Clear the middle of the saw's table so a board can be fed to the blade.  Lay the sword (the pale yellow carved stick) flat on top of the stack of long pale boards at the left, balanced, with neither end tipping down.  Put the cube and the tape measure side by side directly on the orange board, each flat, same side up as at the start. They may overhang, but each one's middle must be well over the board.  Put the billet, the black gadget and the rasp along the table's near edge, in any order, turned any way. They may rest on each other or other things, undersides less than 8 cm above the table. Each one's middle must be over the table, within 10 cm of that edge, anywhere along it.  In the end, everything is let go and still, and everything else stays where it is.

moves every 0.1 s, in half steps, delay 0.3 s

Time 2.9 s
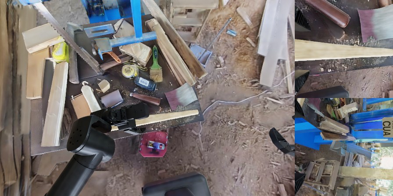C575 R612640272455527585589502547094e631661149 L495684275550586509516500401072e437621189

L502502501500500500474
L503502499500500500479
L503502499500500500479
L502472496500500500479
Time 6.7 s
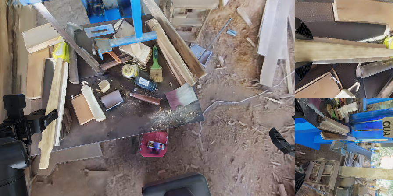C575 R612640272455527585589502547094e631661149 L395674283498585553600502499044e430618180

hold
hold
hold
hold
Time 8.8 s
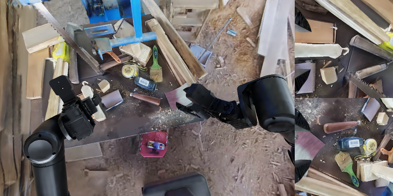C575 R527660294457580541547480586054e618623242 L438662291476587544587500549069e442628191

R420520509510486485500 Le475472488
R462512508506494492500 L496496500
R488504501 L504498502
R504502504 L504498502
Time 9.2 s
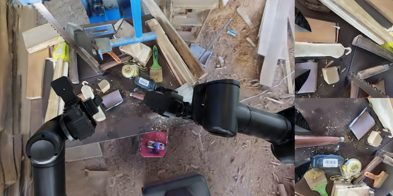C575 R505665295459582540532472591054e601614246 L438662291476587543587499549069e440627190

R503500504 L502498501
hold
hold
hold
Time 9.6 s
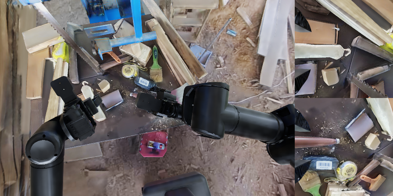C575 R502666296460582541529469591054e596612246 L438662291475587543587500549069e439625189

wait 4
R492530507
R481558515
R479584510499498497500
R482588509
R491568505
R496546500
R494518499499498502460
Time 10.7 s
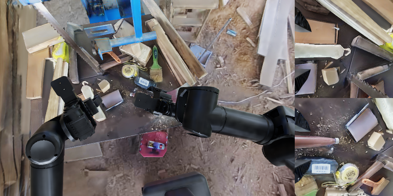C575 R498677299460582541529469590054e594614245 L438662291475587544587500549069e439625189

R496508496497498501460
R499502497500500500463
R500500500500500500480
R497500496500500500480
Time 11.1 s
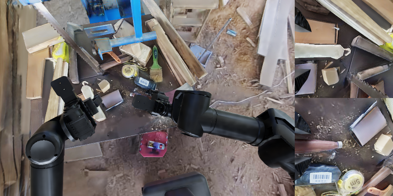C575 R497685300460582540528469591028e592617244 L438662291475587544587500549069e439625189

R497500496500500500480
R497500496
R496500496
R496500496
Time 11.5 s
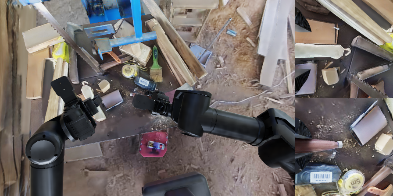C575 R498685300460582541529469591029e592617244 L438662291475587544587500549069e439625189

R496500496
R496500496
R496500496
R497500496
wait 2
R499474497
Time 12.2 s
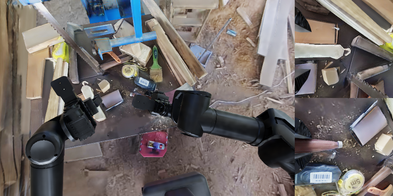C575 R498685300460582541529469591029e592617244 L438662291475587544587500549069e439625189

R497448496
R479430470
R464434438502502501490
R442464400499502502490
R441492393
R452532407497502501490e471514486
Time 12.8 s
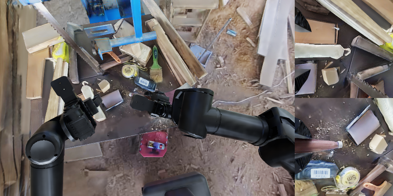C575 R496676295462583541529469590029e590615244 L438662291475587544587500549069e439625189

R466550434
R492554476
R502544496
R504528506
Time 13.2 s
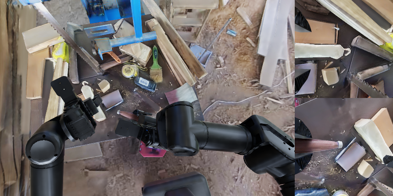C575 R484678274461583541532471590029e582619241 L438662291475587544587500549069e439625189

R504522504
R504510506502502501521
R504504504502502501521
R503500504500500500518e504486506
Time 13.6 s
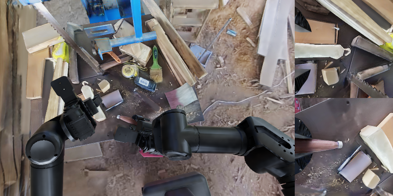C575 R484684273462583541531469590029e582619241 L438662291475587544587500549069e439625189

R501500503500500500508e502484505
R505500509
R505502507
R504500506
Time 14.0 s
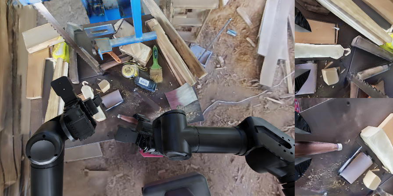C575 R483684272461582541531470590048e582619241 L438662291475587544587500549069e439625189

R504500506
R504502504
R504502504
R503500504
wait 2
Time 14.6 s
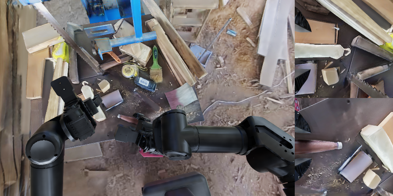C575 R484684273461582542532469590049e583618241 L438662291475587544587500549069e439625189

R504468500
R506436496
R516418535497500510519
R532422571491498518519
R552452617489500523514
R549476627486498529505
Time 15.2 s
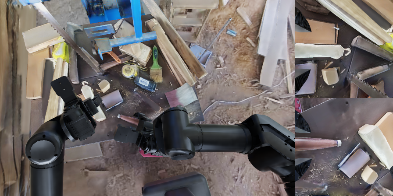C575 R485677273461583540531471590051e585615243 L438662291475587544587500549069e439625189

R560498632484502528500
R562500633484504528500
R551502610488504521500
R543504588490504515500
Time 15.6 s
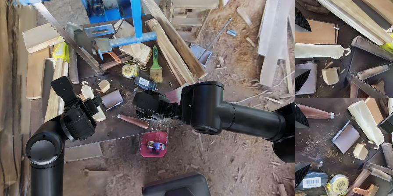C575 R493669294445578531533487593067e599609247 L438662291475587544587500549069e439625189

R520500545496502509500
R513502520
hold
hold
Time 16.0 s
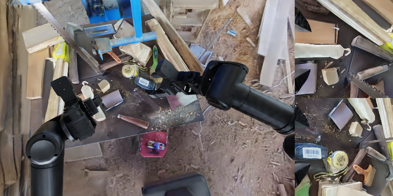C575 R502668315434571525536500593067e605609248 L438662291475587544587500549069e439625189

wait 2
R482524509
R465548516
R461570512
R471576514
R486560511
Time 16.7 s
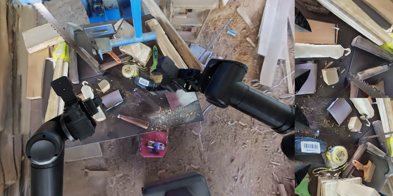C575 R500671316434570526536500593067e602610247 L438662291475587544587500549069e439625189

R495542506
R500518504500500500460
R498508499500498500460
R500502500500498500463
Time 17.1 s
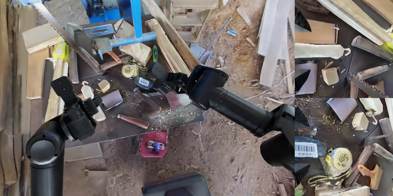C575 R494683318434571525536500593067e591614245 L438662291475587544587500549069e439625189

R500502500501500498478
R500502500501500498478
R501502498500500500478
hold
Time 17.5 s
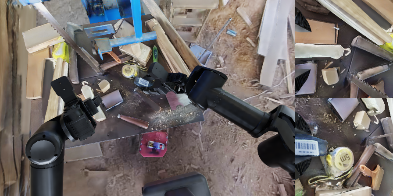C575 R494684318433570525535500594044e590615244 L438662291475587544587500549069e439625189

hold
hold
hold
R501474498
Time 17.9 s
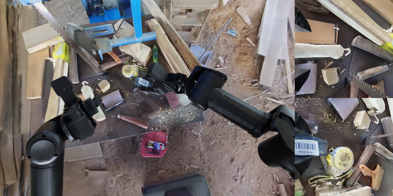C575 R494684318434570525535500594044e590615244 L438662291475587544587500549069e439625189

R501448498
R512428466
R523428431
R533458396
R531482382
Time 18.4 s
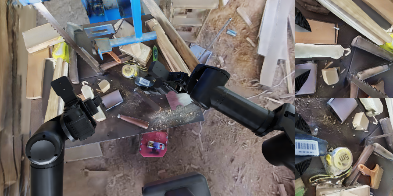C575 R496679317434571525536500593044e595614245 L438662291475587544587500549069e439625189

R538500374e588552476
R540496379500498500490e578556469
R529514401
R520538423
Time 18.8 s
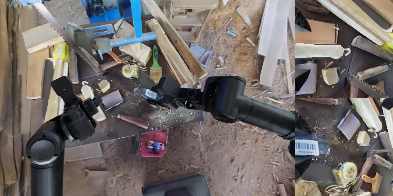C575 R504674297435571526537500593044e615615245 L438662291475587544587500549069e439625189

R512548457
R504542482
R498524499
R499518502
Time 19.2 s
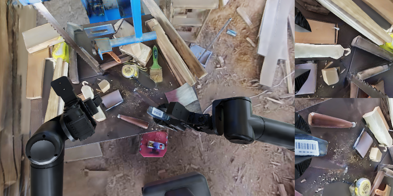C575 R510679279435571526536500593044e626624240 L438662291475587544587500549069e439625189

R498506504502502501521
R497500501501500503521
R498498499499500502518
R501498503500500500508
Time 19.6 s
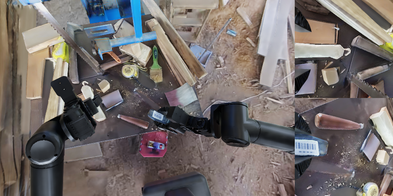C575 R510684278435571526537500593046e627627238 L438662291475587544587500549069e439625189

hold
hold
R498498504
R499498502
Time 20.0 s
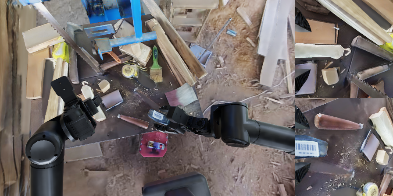C575 R510684278434571525536500593064e627627238 L438662291475587544587500549069e439626189

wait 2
R503470499 L495528511
R505444498 L489556523
R530412506504506502500 L489580522
R558404504502512501500 L492588516
R591424509502522501530 L496570507
R610446512504528502530e583498458 L499548502
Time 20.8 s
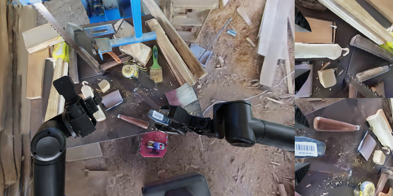C575 R513676277435571526538501593064e631624238 L436671295475586545587500548069e440627190

R622464506500528500523e588502448 L500522500498500499460
R619462503499528502509 L501510498498500499460
R621462508502530501500 L503504499500500500460
R621464508502530501500 L501504498500500500477
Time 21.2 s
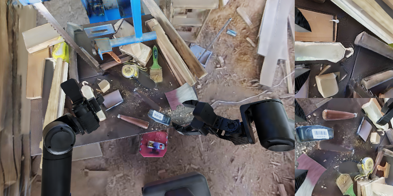C575 R535664279441571538554500584092e646620232 L435680296475586544587500549062e442629191

R619464507500528500500 L501504498500500500477
R619464507501528498500 L500504500500500500477
R595470507503524499500e555454438
R574478503502518501500e539462448
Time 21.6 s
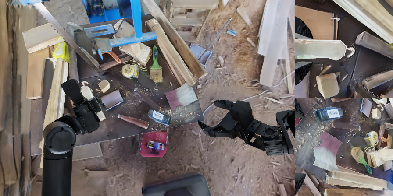C575 R560657280450571549571501571094e663613219 L435680296476586544587500548044e442629191

R536490500499508502500
R511496501
hold
hold
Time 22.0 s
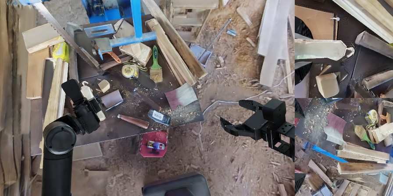C575 R575652281457571556579500561094e672605209 L435680296476586544588500548044e442629191

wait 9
L502470496
L505440494
L533426465
L562430433
L584470406
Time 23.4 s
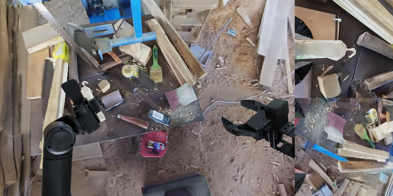C575 R575652281457571556579500561094e672605209 L436677294476587542587501549044e441630188

L590490399
L583516405e461498421
L575532412
L549546446
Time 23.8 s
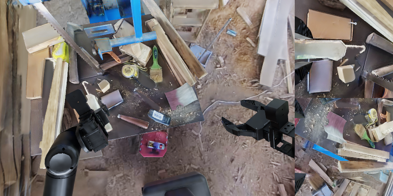C575 R575652281457571556579500561094e672605209 L451669277476587543587500550044e437633179

L522546478e490496479
L503530495e487482491
L500514500
L500500504502500501521
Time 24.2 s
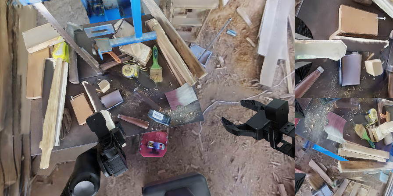C575 R575652281457571556579500561094e672605209 L461679266476587543587500549044e433634168

L501498503500500500521
L502498501500500500519e492484503
L501494503502500501508e490484502
L498490504
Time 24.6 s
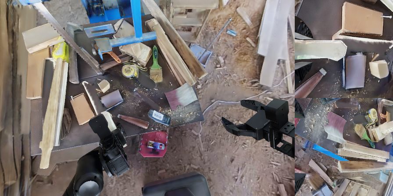C575 R575652281457571556579500561094e672605209 L460681266475587543587500549056e432632168

L501490503
L501492503
L501492503
L501492503
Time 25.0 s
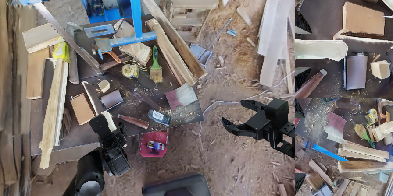C575 R575652281457571556579500561094e672605209 L461681266475587543587501549063e431631168

L501492503
L501492503
L501492503
L499494502
L499496502
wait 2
L501466498
L502432496
L492420543507498504507
L483428585514496507507e510476561
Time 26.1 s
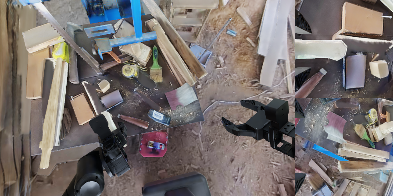C575 R575652281457571556579500561094e672605209 L461679265475587543587501549063e431630169

L477462618518494509505e524484574
L470490634519492512500
L470510637515492510500
L469510636515492510500
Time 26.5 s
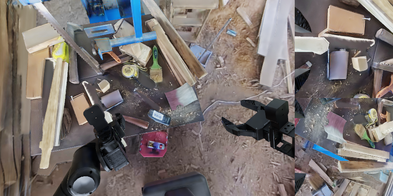C575 R575652281457571556579500561094e672605209 L458666280470582550586500551069e434627178

L472506611513492509500
L480506586510494507500
L487504545504496504500
L496502513
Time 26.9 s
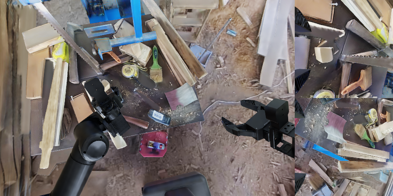C575 R575652281457571556579500561094e672605209 L452667306462573557583500555069e442627192

hold
hold
hold
L488522516
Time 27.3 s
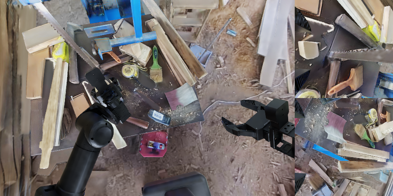C575 R575652281457571556579500561094e672605209 L451668312460571558582500557069e447626198

L476544531
L472564529
L476572526
L486558515
L492540507
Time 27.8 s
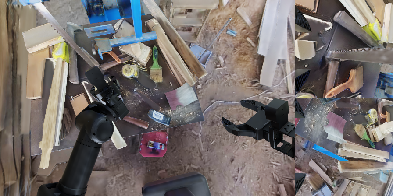C575 R575652281457571556579500561094e672605209 L448674316460571558582500557069e448627199

L496518503500500500460
L499508497500500500460
L499504497500500500460
L499504497500500500477
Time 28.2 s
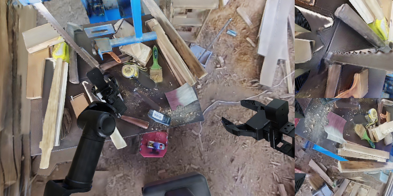C575 R575652281457571556579500561094e672605209 L445683319460571558582500557066e452628202

L499504497500500500477
L501504498500500500477
L501504498
L499504497
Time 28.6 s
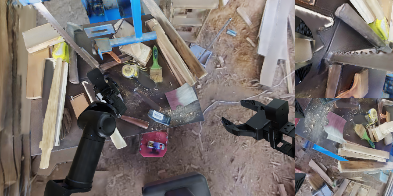C575 R575652281457571556579500561094e672605209 L445683320460570558582500557046e452628202

L501504498
L501504498
L501504498
L501504498
L501504498
L501504498
L501504498
L499472497498498499490
L496440496
L465422476502474501490
L434426454504448502490
L427460440503440499490
L425482434503438499490
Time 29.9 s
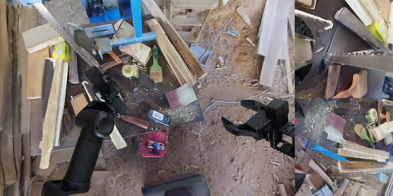C575 R575652281457571556579500561094e672605209 L444677317457572555579501561046e451627201

L428494433503438499490e518524500
L427496435503438499490e472424515
L449518455501456498490
L436524457499464506490e481442515
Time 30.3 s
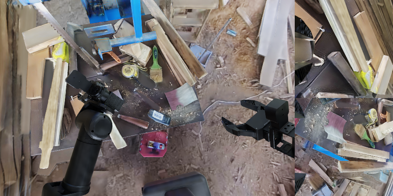C575 R575652281457571556579500561094e672605209 L428669304437570533546501589046e450627200

L449512473498480508490
L488500496
L499490506
L498494504
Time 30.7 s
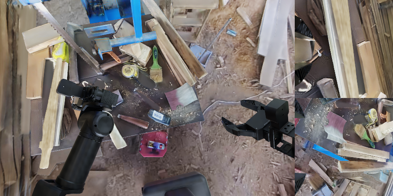C575 R575652281457571556579500561094e672605209 L419675295431571514520500598046e448621203

L498494504
L499494502
L499494502
L499494502
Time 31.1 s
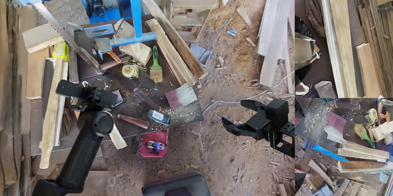C575 R575652281457571556579500561094e672605209 L419674296431571514520500598046e449621203

L499494502
L499494502
L499496502
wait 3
L498514504
L497532505
L501534503
L500526500
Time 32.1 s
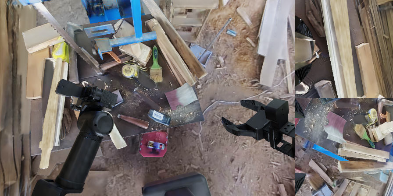C575 R575652281457571556579500561094e672605209 L419674296431571515520499598046e449621203

L499512502499500502514
L500506500499500502514
L501504498500500500512
L501502498500500500505e496492500
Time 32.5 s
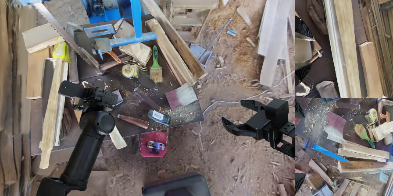C575 R575652281457571556579500561094e672605209 L418679297431570514520500598047e451622204

Le497492501
hold
hold
hold
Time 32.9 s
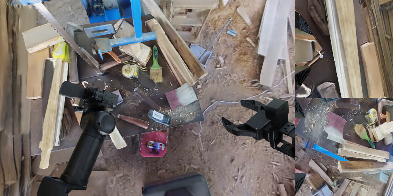C575 R575652281457571556579500561094e672605209 L419680297431571514520500598058e451622204

hold
L504470500
L507440499
L537428516503520504536
L563434531504538506536
L583470541503552508528
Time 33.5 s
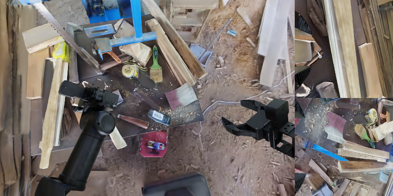C575 R575652281457571556579500561094e672605209 L419676296430570514520501598058e449620204

L586498547505558509512
L588516543505560509500
L589520541505562509500
L589520541506560510500
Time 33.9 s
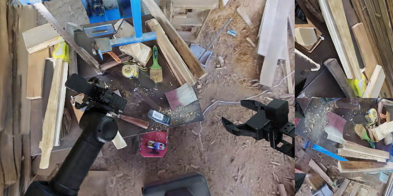C575 R575652281457571556579500561094e672605209 L432666303434566536547499588093e444617201

L589518541507560508500
L589516541508560506500
L583514541508558506500
L584516542509558504500
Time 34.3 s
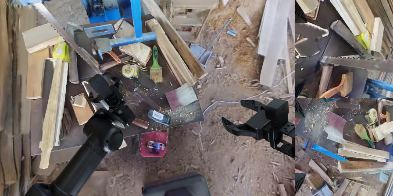C575 R575652281457571556579500561094e672605209 L453670315457559568584499554095e441616198

L582516542509558504500e508514502
L564514534507548504500e511516505
L548514524504534500500
L522510513502516501500
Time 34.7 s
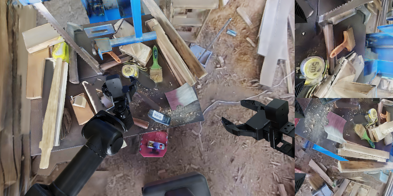C575 R575652281457571556579500561094e672605209 L472671324490552585599500512095e441616198

L507506504
hold
hold
hold
